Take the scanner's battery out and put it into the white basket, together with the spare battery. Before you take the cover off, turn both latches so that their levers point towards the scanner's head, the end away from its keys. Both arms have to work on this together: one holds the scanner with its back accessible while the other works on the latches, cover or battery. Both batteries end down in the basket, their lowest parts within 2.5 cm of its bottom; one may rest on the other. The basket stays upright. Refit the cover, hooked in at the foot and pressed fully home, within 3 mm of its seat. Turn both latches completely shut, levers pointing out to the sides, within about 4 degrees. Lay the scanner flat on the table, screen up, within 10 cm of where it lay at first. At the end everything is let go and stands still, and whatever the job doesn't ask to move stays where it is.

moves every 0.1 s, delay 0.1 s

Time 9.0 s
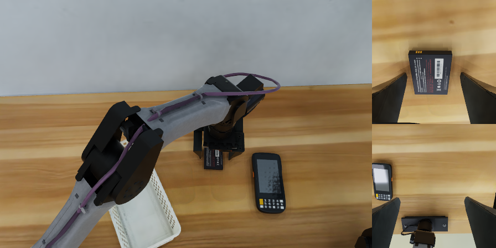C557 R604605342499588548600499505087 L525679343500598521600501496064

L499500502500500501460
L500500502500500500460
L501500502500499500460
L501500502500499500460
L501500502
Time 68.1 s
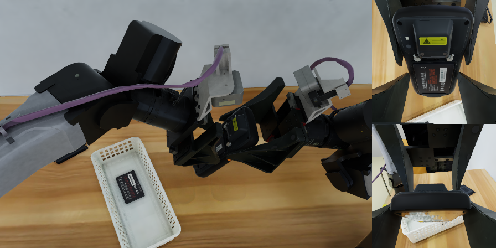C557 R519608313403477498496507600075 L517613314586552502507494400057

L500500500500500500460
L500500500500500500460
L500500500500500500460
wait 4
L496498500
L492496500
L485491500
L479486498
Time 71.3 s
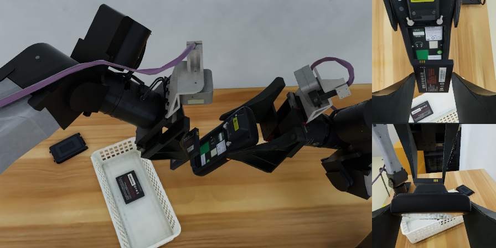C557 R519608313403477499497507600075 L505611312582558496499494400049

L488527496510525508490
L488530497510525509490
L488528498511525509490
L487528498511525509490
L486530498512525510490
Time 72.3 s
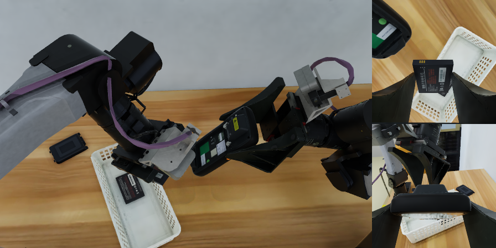C557 R519608313403477499497507600075 L493626306555579472442512419049

L477542489505524517490
L477539489505523517490
L478536490504520516490
L480532491503517514490
L483525493500511511490
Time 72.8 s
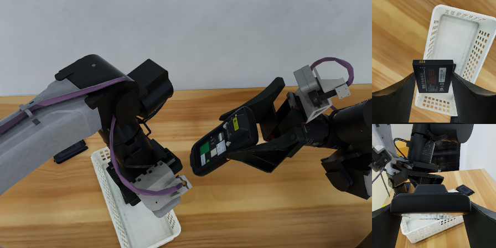C557 R519608313403477499497507600075 L488636303535589470421510439049

L485522493500510510490
L486520492500509510490
L485521491499509510490
L485520491499508510490
L485520492500508510490
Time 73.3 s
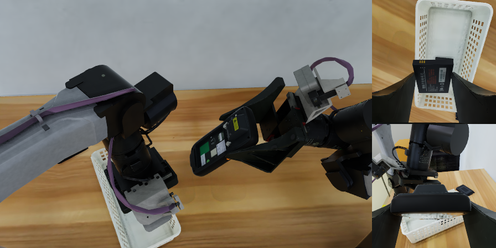C557 R519608313403477499497507600075 L485641302526592470414507449049

L486519491500508509490
L487516492499506508490
L488513493499504507490
L490511494499502506490
L491510494498501505490
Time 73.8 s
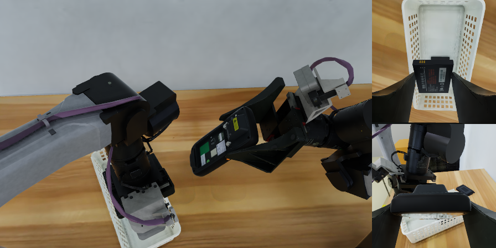C557 R519608313403477498497507600075 L483643301519593470411504456049

L491510494498501505490
L491510493498501505490
L493507495498501504490
L496504497
L498502499
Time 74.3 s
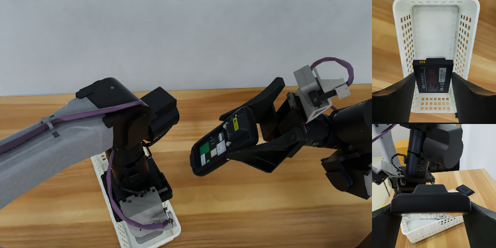C557 R519608313403477498497507600075 L482645300516594469410501456049

L499502499
hold
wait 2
L500516499
L500530498
L498537496
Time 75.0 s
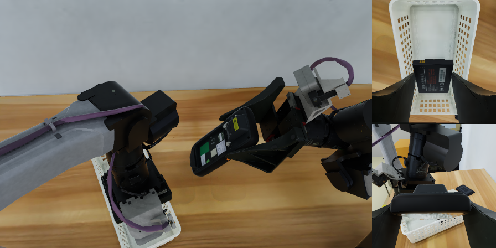C557 R519608313403477498497507600075 L481649300515594469410500457049

L498535496
L498531497
L499526498
L499523498
L499517498
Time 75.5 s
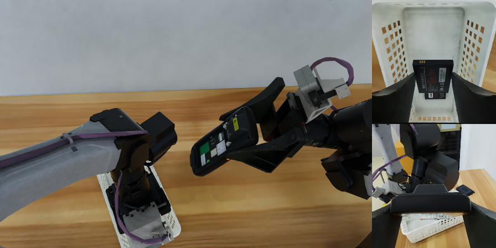C557 R519608313403477498497507600075 L481662299516594469410501457049

L498515498
L499513498
L499513499
L499513499
L500512499
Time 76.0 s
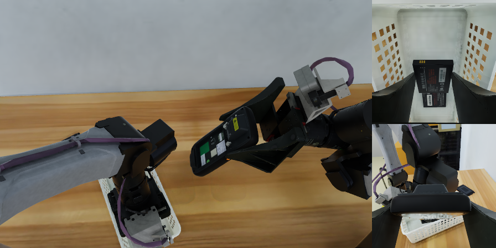C557 R519608313403477498497507600075 L481667299516594469410501457049

L499512498
L499510498
L499508498
L500505499
L500504499
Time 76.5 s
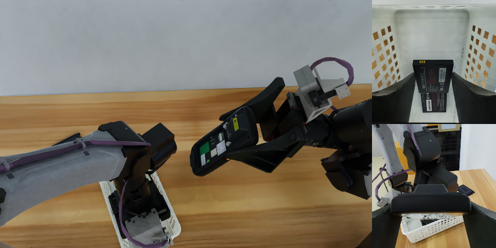C557 R519608313403477498497507600075 L481670299515594469410501457049

L500504499
L500504499
L500503499
hold
hold
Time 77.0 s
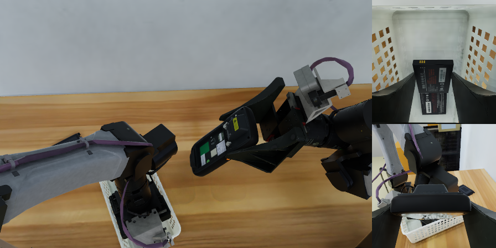C557 R519608313403477498497507600075 L481671299515594468410499457049

hold
L500500500500500500514
L500500500500500500510
L500500500500500500508
hold
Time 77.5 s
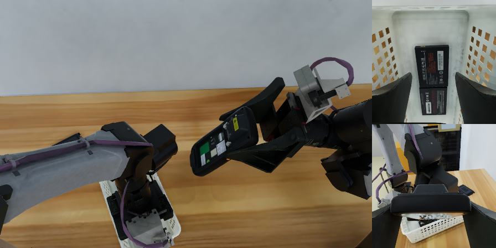C557 R519608313403477498497507600075 L481671299514594468410499457059

hold
hold
L500488500
L500476500
L503456503
L508439508504500496500
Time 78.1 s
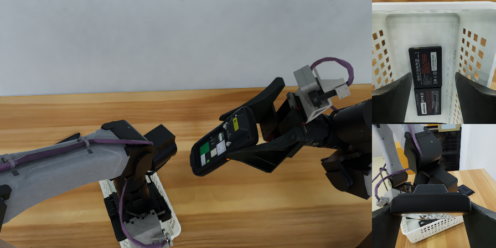C557 R519608313403477498497507600075 L479668297511593465410494457059

L508434512506498495500
L505438513506496496500
L495458519506488499500
L486474525506482501500
L478487528505476503500
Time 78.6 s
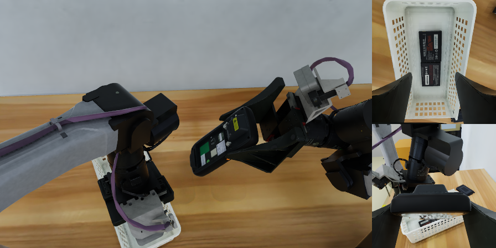C557 R519608313403477498497507600075 L480648300514593467412496453059

L476490528505475504500
L476492528505475505500
L476493530505474505500
L476494531505474505500
L476495531505474506500
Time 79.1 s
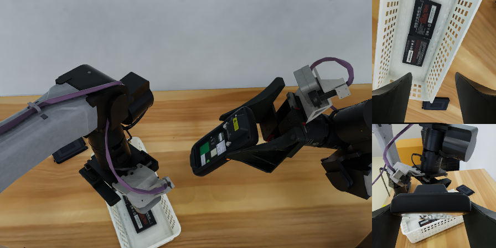C557 R519608313403477498497507600075 L470647309517595474432492427059

L476496530504474506500
L475496530504474507500
L475496530504473507500
L474496531505473507500
L474496530505473506500
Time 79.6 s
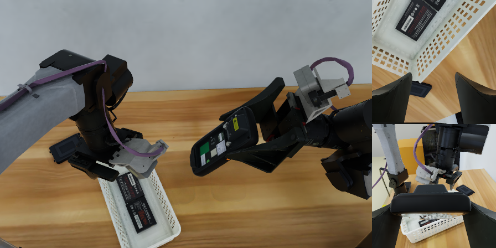C557 R519608313403477498497507600075 L461649319516597481460489409059

L473495530505473507500
L473496530504474507500
L473496530504473507500
L472497530504473507500
L472497530504473507500
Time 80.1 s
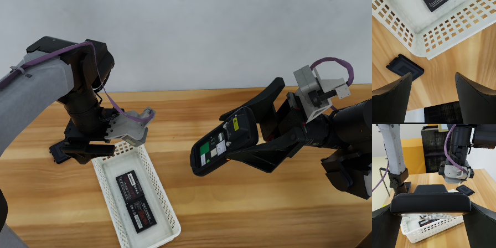C557 R519608313403477498497507600075 L452650329513598488493489401059

L472498530504473507500
L472500529504473507500
L471504529505473508506
L471507528504473508506
L472513526504474508510
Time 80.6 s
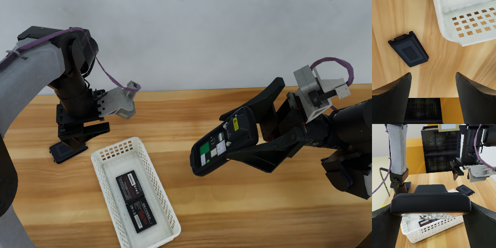C557 R519608313403477498497507600075 L443653340508600494526493404062

L474516524503476507507
L477515519503480506500
L483507514503486505500
L487505511503490504500
L490506509502493503500
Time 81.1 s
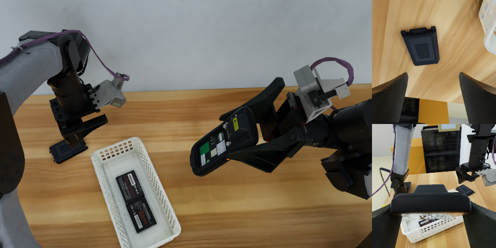C557 R519608313403477498497507600075 L436661347503600498548497412070

L490509508502494503500
L489510505501494503500
L490509502500495503500
L490510500499495502500
L490510500499495502500
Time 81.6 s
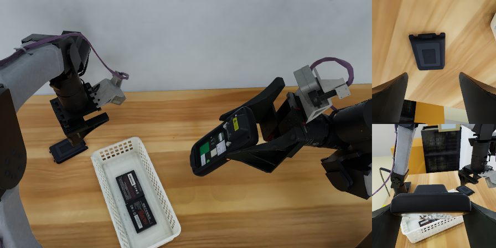C557 R519608313403477498497507600075 L435664349502600500552499415070

L489510501499496502500
L490508500499496502500
L491506500499497502500
L492503499499497502500
L492502499500498502500
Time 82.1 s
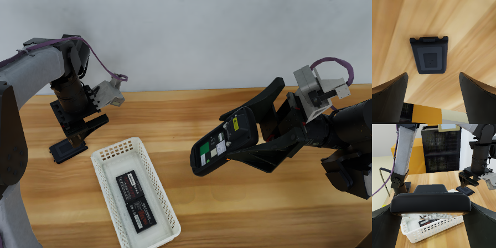C557 R519608313403477498497507600075 L435667350502600500554499416070

L492501500500498502500
L492501499500498502500
L494500500
L496500500
L498500500
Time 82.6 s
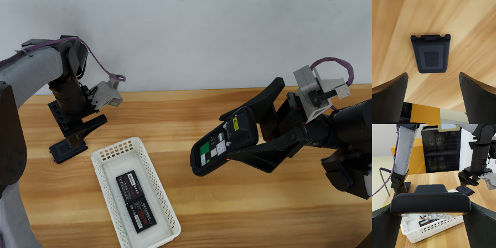C557 R519608313403477498497507600075 L433667350501600500555499417070

hold
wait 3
L499504501
L498509501500499500500
L498514500
L499518499
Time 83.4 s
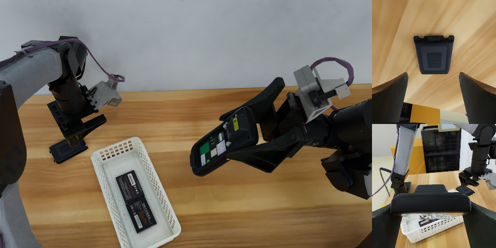C557 R519608313403477498497507600075 L432669351500600501556501417070

L500519498
L500516498
L500513498
L500508499
L500507499
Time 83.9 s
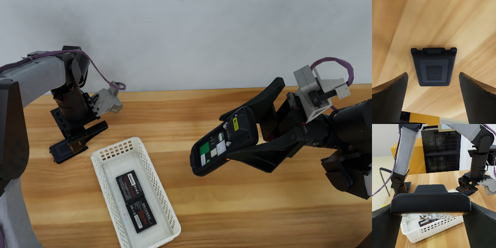C557 R519608313403477498497507600075 L432675350500600500556500417070

L500508499499499500500
L500510499
L500511499
L500508499
L500505499
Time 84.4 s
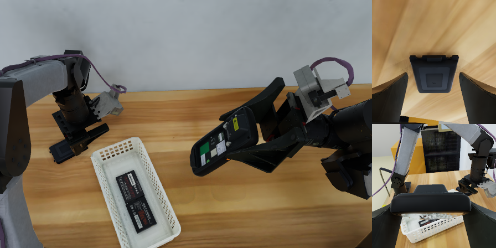C557 R519608313403477498497507600075 L432679350500600500557500418070

L500502499
hold
hold
L500501500500500500460
L500501500500500500460
L500501499500500500460
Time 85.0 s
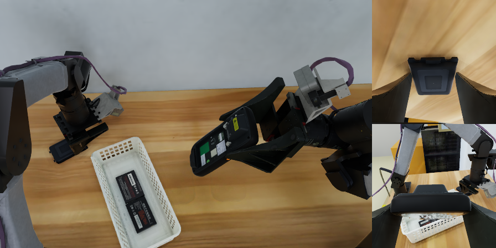C557 R519608313403477498497507600075 L432679350500600500557500418059

L500501499500500500460
L500501499500500500460
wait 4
L500483499
L500465499
L505445501502501498490
L509427512508501496490
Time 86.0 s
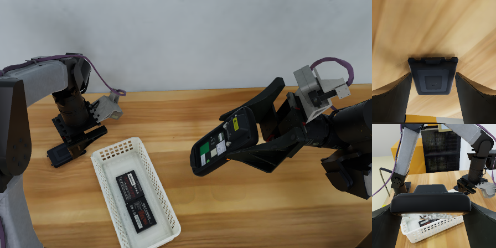C557 R519608313403477498497507600075 L432677346500600493557494418059

L525423509514504490490
L541428502516506483490
L553438491514509477490
L561445488513511474490
L563448484512511473490
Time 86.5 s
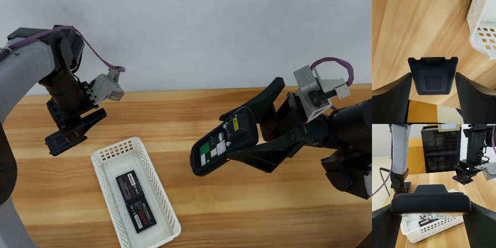C557 R519608313403477498497507600075 L440655344512599502554495416059

L564450478510512472490
L564452474508512472490
L564453473508512471490
L563452471507512471490
L563451469507512471490
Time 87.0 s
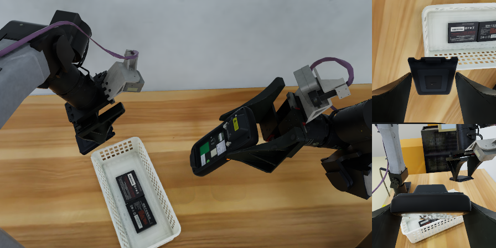C557 R519608313403477498497507600075 L461639337541591509540491409059

L563449469507512471490
L563449468507512471490
L561449467506512471490
L559449465505512472490
L558448463504512472490
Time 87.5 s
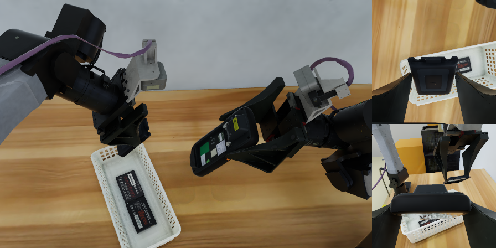C557 R519608313403477498497507600075 L483624328568572511524492403059

L556448461503512473490
L548458463500510477490
L539468467498508483490
L529477473497507487490
L523481477497506490490
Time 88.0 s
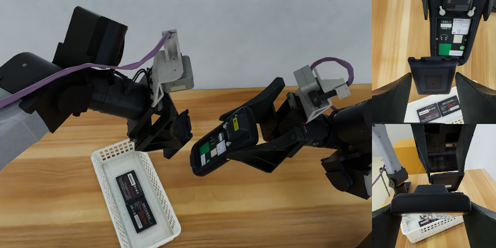C557 R519608313403477498497507600075 L503612320586550508511496401059

L514483481498505493490
L512485483499504494490
L512487486501504495490
L512489487501504496490
L510490489501503497490
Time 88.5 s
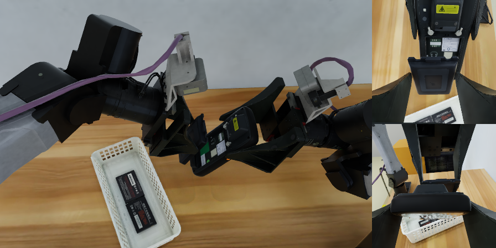C557 R519608313403477498497507600075 L509611317589546504509492401059

L510492491501502497490
L510494492
L509495493
L507494493
L505493494
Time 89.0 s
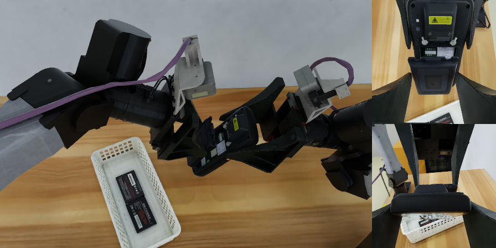C557 R519608313403477498497507600075 L512611316590544504508492401059

L503494494
L503493495
L503493495
L503493495
L502493496
L502493497
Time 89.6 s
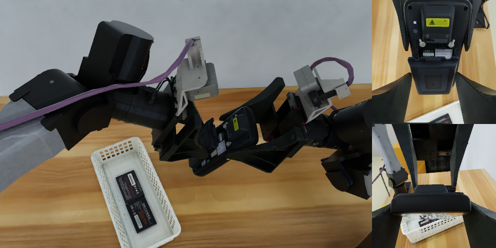C557 R519608313403477498497507600075 L512611315590544503508492401059

L501493498
L501494498
L500494499
L500494499
L500494499
L500494499
L500495499
L500496499
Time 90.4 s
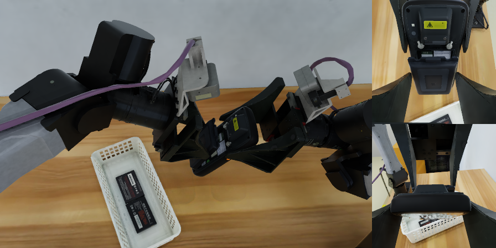C557 R519608313403477498497507600075 L513610315590544503507493401059

L500497499
L500497499
hold
hold
hold
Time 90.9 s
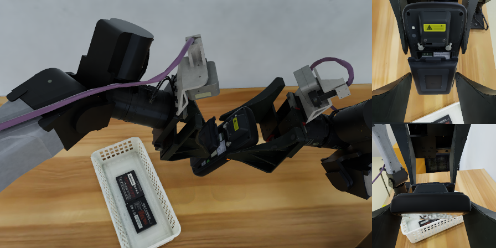C557 R519608313403477498497507600075 L513609315590543503507493400059

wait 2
L501501500499501504490
L503501500499502508490
L507503504501502508490
L509510508502501507490
L505514509502499505490
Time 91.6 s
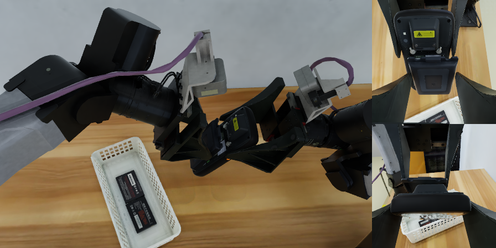C557 R519608313403477498497507600075 L514607312588547499504491400059

L503512509502498504490
L501511508501498504490
L501510508501498503490
L501510508501499503490
L501510508501499503490
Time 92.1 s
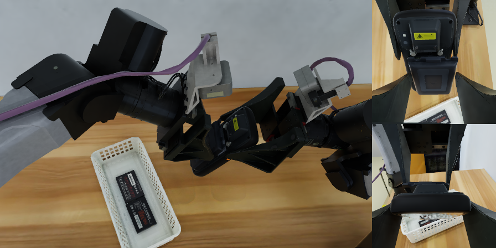C557 R519608313403477498497507600075 L514608313587548499504492400059

L501509507501499503490
L500505505
L500502502
hold
hold
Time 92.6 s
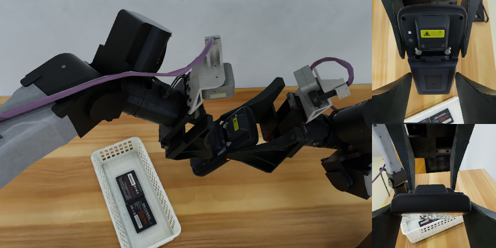C557 R519608313403477498497507600075 L515610315586551501505493400059

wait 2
L501501500
L502502500
L503503500
L504504500500500501490
L504505500499500503490
L505506500499500505490
L505505499499501505490
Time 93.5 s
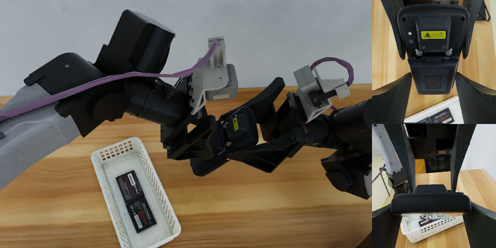C557 R519608313403477498497507600075 L515611315585553501506493400059

L505504500500501504490
L504503500
L504503500500501502490
L503503500
L503503500
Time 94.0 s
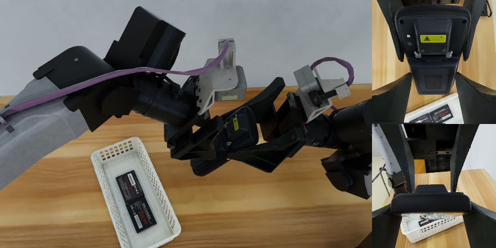C557 R519608313403477498497507600075 L516611315582557501506493400059

L503503499
L503503499
L503503499
L502503499
L501502499
hold
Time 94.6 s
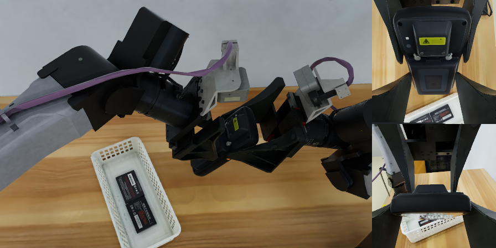C557 R519608313403477498497507600075 L517612315582558500505493400059

hold
hold
hold
L500500499500500500514
L500500500500500500509
L499500499500500500507
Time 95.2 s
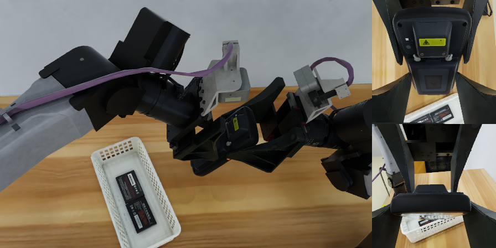C557 R519608313403477498497507600075 L517612315582557500505493400064

hold
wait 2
L495498500500499498500
L491496501500499496500
L486491499500499497500
L481485499500499497500
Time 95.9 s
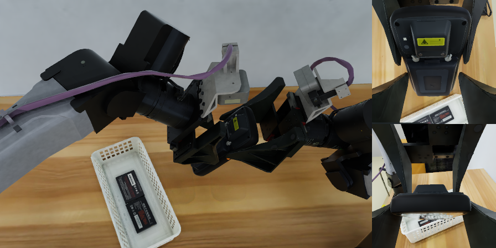C557 R519608314403477499497507600075 L517613315582557500505493400068

L490478493503501498466
L502471490506503497466
L511466488508504497460
L515465488509503497472
L512477494506501499475
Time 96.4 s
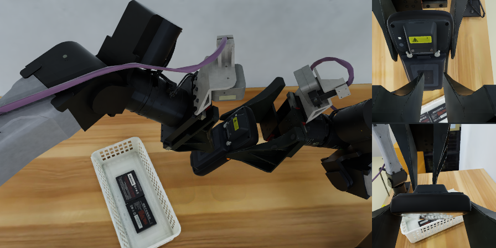C557 R519608314403477499497507600075 L516606311583555498502495400017

L508490500504498500490
L506499504502497501500
L507502505501497501500
L506503505501497501500
L504502504500497501500
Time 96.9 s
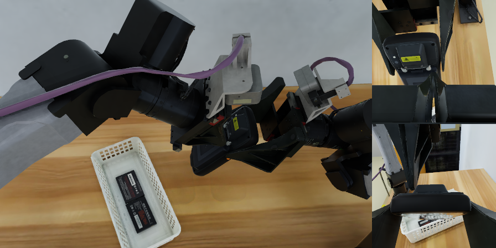C557 R519608314403477499497507600075 L520603309584554499499499400000

L501502504500497501500
L500502504500497501500
L500502504
L500503504
L500502503
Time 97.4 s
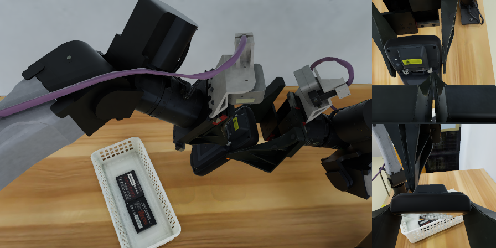C557 R519608314403477499497507600075 L520603310584554500500500400000

L500502502
hold
hold
hold
hold
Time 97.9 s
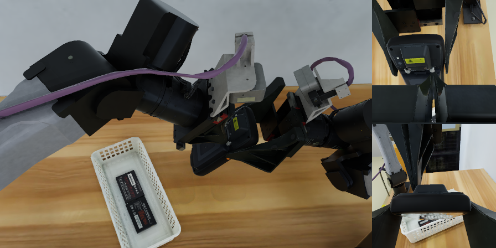C557 R519608314403477499497507600075 L520603310584554502502500400000

L503502500
L505503500499501499500
L506504500
L505506499
L506506498
L504505498
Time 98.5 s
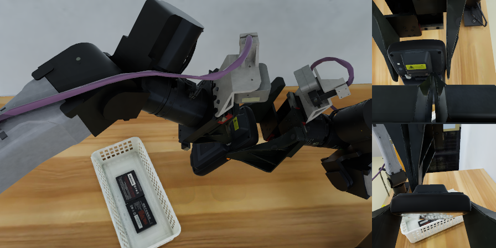C557 R519608314403477499497507600075 L522604311585553501502500400000

L503505498
L503505498
L503505498
L503505498
L503505498
L503505498
L503505498
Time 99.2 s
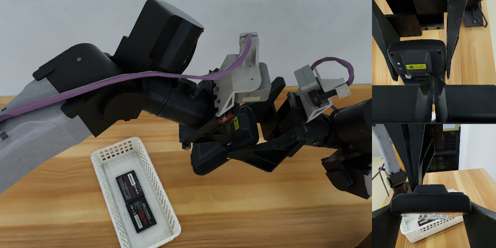C557 R520608314403477499497507600075 L522604311585553502503500400000

L502504498
L502504498
L502504498
L502504498
L502504498
R499498500 L502503498
R499498500 L502503498
R499498500 L502503498
R499498500 L502503498
L502503498
R499498500 L502504497506505501500
L502504496512509501500
L502504495518513501500
R500498500 L502504495522515501500
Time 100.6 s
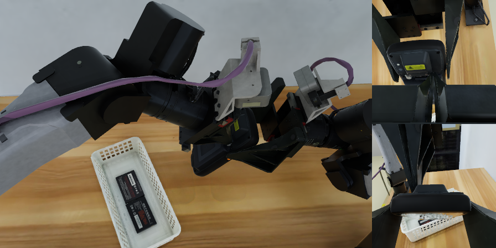C557 R520609314403478499497507600075 L522604311585553502499505400000

R500498501 L501504495523516501500
R499498501 L501505496524517501500
R499498501 L501505496524517501500
R500498501 L501505496524517501500
R499498501 L500506496524517502500
